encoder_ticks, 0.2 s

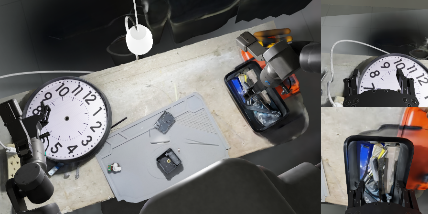R joints 71 72 -121 -103 113 34 -31, 248 -353 66, 0 0 -100, 11 -99 0, 62. L joints 13 13 2 -105 -11 37 -2, 467 238 151, 80 -9 -60, -12 -99 0, 72. Camera 106 35 1243, 19 -10 -98, -46 -89 0
2853,2870,670,874,3331,2438,1697,62,2196,2196,2076,852,1921,2469,2021,72

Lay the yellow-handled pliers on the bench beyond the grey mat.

2888,2893,672,886,3202,2501,1800,72,2196,2196,2076,852,1921,2469,2021,72
